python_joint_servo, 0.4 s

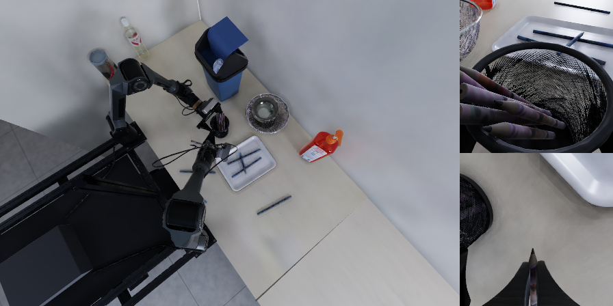R joints 53 105 -59 20 26 80, 267 4 64, 17 37 -91, -77 -53 -36, 6. L joints -5 122 -57 81 -60 -29, 373 64 67, 23 -88 -41, -97 -26 0, 86. Camera 191 -265 911, 16 21 -97, 79 -61 0
right.servo_j([0.919, 1.826, -1.030, 0.345, 0.460, 1.402])
right.gripper.move(0.006)
left.servo_j([-0.084, 2.138, -0.987, 1.417, -1.039, -0.497])
left.gripper.move(0.086)

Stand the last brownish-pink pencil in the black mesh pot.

right.servo_j([0.935, 1.719, -1.018, 0.246, 0.370, 1.152])
right.gripper.move(0.000)
left.gripper.move(0.070)
